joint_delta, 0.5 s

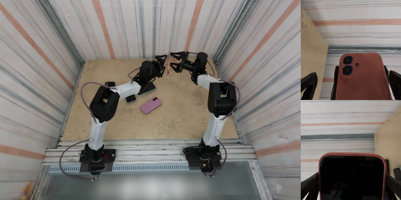R joints 2 117 79 37 -57 91, 530 -141 237, 51 86 -2, -4 0 -100, 75. L joints -37 125 91 31 5 -90, 514 -96 227, 75 -66 -6, 5 -4 100, 93. Camera -114 -2 849, 50 0 -87, -1 -100 0

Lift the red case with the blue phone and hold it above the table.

R500490500496500499480 L499494507506506497500
